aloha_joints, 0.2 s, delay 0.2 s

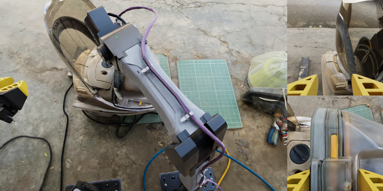R joints 29 114 118 -67 19 39, 435 4 356, 52 -7 -85, -23 -97 -6, 48. L joints 46 73 70 -37 68 29, 316 284 459, 86 -44 -24, -42 -90 15, 36. Camera 104 -21 823, 36 -4 -93, -11 -99 0
[0.795, 1.271, 1.223, -0.648, 1.190, 0.505, 0.38, 0.512, 1.987, 2.051, -1.176, 0.326, 0.684, 0.51]

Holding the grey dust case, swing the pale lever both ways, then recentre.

[0.796, 1.272, 1.223, -0.646, 1.204, 0.494, 0.38, 0.532, 2.029, 2.066, -1.207, 0.398, 0.713, 0.05]
